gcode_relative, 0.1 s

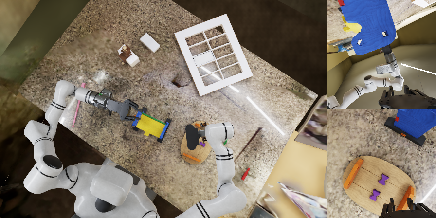R 394 -217 78, 0 1 -100, 81 58 0, 34. L 316 70 252, 14 -98 14, 93 18 33, 30. Camera 292 -54 1163, 10 5 -99, 48 -88 1

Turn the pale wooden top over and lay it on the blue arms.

T1 G91 G1 X4.0 Y-1.3 Z-0.3 A-0.1 B-0.1 C-4.5 S34.4
T2 G91 G1 X0.0 Y0.0 Z0.0 A0.0 B0.0 C0.0 S31.0
